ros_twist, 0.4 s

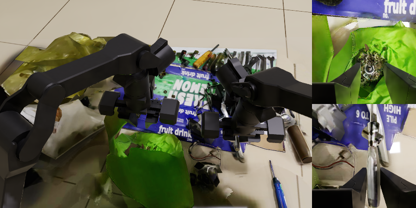R 300 -194 92, 23 -2 -97, -8 -100 0, 11. L 329 46 117, 8 -2 -100, -18 -98 0, 25. Camera -140 -9 699, 68 2 -73, 1 -100 -2

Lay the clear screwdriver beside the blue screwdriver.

right_twist: {linear: {x: -0.216, y: -0.087, z: -0.031}, angular: {x: 0.01, y: 0.01, z: 0.05}}
right_gripper: {position: 0.000}
left_twist: {linear: {x: 0.122, y: 0.003, z: -0.019}, angular: {x: -0.10, y: -0.22, z: -0.32}}
left_gripper: {position: 0.026}
